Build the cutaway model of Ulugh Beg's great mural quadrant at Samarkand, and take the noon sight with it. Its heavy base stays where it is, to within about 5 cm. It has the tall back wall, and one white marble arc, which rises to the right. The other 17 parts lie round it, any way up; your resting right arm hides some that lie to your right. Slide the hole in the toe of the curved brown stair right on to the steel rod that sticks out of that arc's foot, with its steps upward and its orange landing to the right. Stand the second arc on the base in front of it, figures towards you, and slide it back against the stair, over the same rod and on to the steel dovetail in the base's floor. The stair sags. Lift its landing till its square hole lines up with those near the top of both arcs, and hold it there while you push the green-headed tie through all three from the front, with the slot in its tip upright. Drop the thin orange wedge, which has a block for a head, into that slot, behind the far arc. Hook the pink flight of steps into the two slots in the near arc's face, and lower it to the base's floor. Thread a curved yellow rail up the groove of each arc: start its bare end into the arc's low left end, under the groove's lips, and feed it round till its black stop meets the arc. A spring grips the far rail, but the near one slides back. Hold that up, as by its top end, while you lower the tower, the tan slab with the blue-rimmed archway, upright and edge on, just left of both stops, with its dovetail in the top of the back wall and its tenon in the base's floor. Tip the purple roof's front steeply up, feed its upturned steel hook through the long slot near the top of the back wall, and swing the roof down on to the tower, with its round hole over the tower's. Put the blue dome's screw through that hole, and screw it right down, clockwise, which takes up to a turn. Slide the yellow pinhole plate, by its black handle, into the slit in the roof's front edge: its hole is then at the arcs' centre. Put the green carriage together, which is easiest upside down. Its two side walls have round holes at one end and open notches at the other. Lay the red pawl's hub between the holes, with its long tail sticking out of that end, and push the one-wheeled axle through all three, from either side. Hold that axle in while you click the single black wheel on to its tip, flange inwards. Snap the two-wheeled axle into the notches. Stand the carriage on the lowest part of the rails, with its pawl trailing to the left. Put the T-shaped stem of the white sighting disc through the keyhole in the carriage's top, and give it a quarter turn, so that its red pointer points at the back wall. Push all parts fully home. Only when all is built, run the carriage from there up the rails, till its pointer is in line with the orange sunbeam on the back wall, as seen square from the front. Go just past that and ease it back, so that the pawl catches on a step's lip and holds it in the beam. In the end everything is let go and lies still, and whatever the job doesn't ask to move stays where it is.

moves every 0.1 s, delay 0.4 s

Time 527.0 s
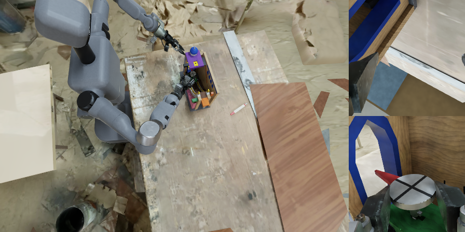C575 R531744395549527583586500449044e470667267 L519745433576559472495547588079e391679507

R501509498
R500509498
R500509499
R500509499
R500506499
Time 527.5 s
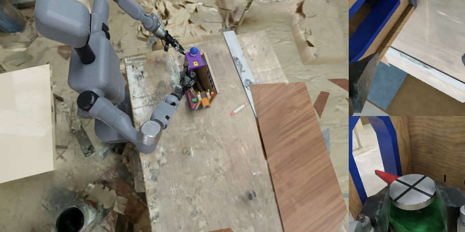C575 R531746395549527583586500449044e471669268 L519745433576559472495547588079e391679507

R500504498
R500504498
R500504498
R500504498
R500504498
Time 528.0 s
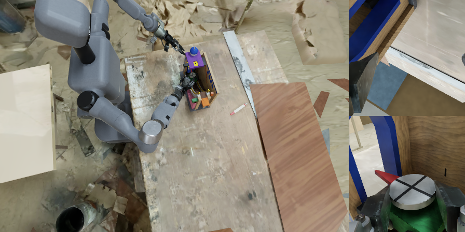C575 R531748395549527583586500449044e472670268 L519745433576559472495547588079e391679507

R500504498
R500500500
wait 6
R500500500501507499490
R501500499501515499490
R497501502501517500490
R497501502501517501490
R497501502501517501490e511517517
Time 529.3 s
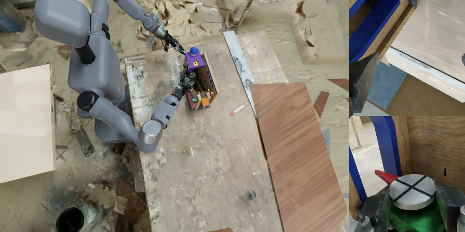C575 R532748394553527580583499445044e473671270 L519745433576559472495547588079e391679507

R497501502501518500490e512520520
R497501502501518500490
R496501503501517501490
R497501503501517501490
R497501504501517500490e511523535
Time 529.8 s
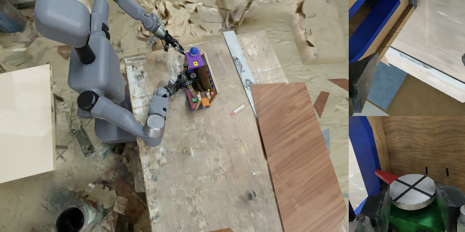C575 R533748394577526558561498421044e478675278 L519745433576559472495547588079e391679507

R497501505502509500490e506518520
R497501506502502501490
hold
hold
hold
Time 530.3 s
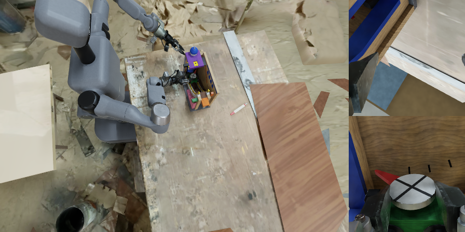C575 R533748395590525535537498407044e483683291 L519745433576559472495547588079e391679507

R500500501501500500522
R500500501501500500522
R500500500500500500520
R501498500501500500508
R501498501
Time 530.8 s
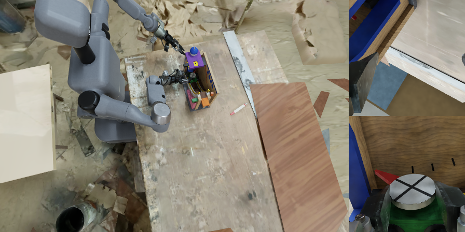C575 R533748395590525535536499407044e483684293 L519745433576559472495547588079e391679507

R501497501
R501497500
R501497500
R501497500
R501497500
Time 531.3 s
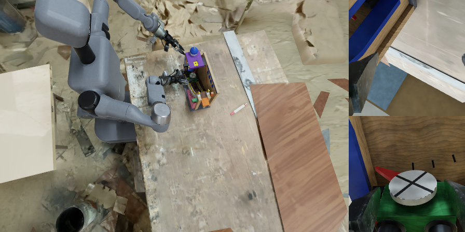C575 R532749395590526535536499407065e483684293 L519745433576559472495547588079e391679507

R501497500
R501497501
R501498501
R501498501
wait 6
R500500500499494501500
R500500500498487502500
R501500494497485502500
R501500494497486502500
R501500494497486502500
R502499495498485502500
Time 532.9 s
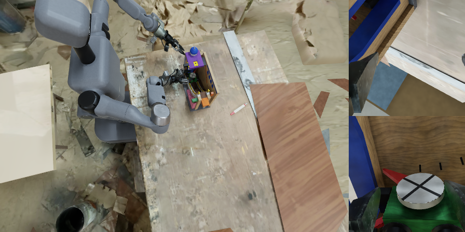C575 R532748397586527544546499411065e481682288 L519745433576559472495547588079e391679507

R503500494498486502500
R504500493497486502500
R503500494497486502500
R506499493498486501500
R505500494498492501500
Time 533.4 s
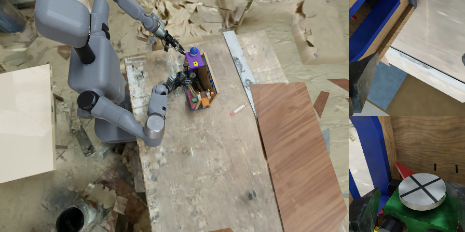C575 R531748396569532565569499428065e475674273 L519745433576559472495547588079e391679507

R506501493
hold
R500502499
R499502499
hold
